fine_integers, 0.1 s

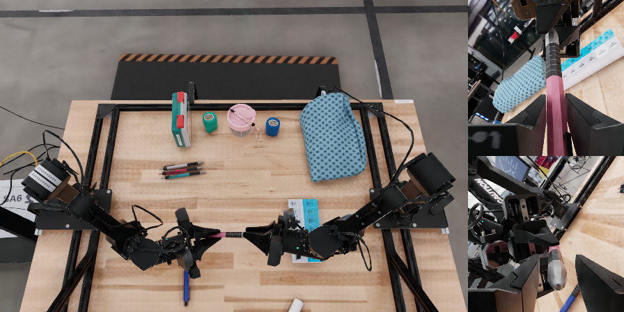R -108 -23 167, 23 97 -10, 56 -22 -80, 27. L -109 63 146, 30 -94 -14, -71 -13 -69, 13. Camera -305 5 1044, 43 1 -90, 0 -100 -1
-10835,-2285,16741,-16800,-3423,-6592,2708,-10851,6307,14577,11345,-18376,18245,1287

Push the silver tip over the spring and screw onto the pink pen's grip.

-10919,-2428,16734,-16742,-3485,-6610,2978,-10848,6292,14620,11346,-18349,18244,0
